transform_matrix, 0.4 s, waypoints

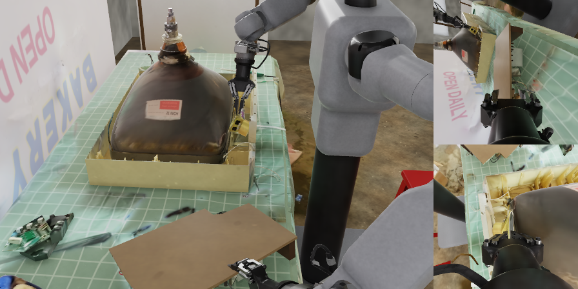R 292 -235 150, 8 33 -94, 99 -17 3, 7. L 269 472 141, 51 -68 -53, -31 43 -85, 57. Camera 254 1072 843, 7 -84 -53, -100 -8 0
right matrix: 0.150 0.985 0.082 0.292 0.928 -0.169 0.331 -0.235 0.340 0.027 -0.940 0.150; gripper: 0.007
left matrix: -0.801 -0.314 0.509 0.269 -0.598 0.431 -0.675 0.472 -0.008 -0.846 -0.534 0.141; gripper: 0.057

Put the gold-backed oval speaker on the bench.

right matrix: 0.138 0.985 0.102 0.302 0.927 -0.165 0.336 -0.252 0.347 0.048 -0.936 0.282; gripper: 0.000
left matrix: -0.801 -0.314 0.510 0.269 -0.599 0.431 -0.675 0.472 -0.008 -0.846 -0.533 0.141; gripper: 0.056
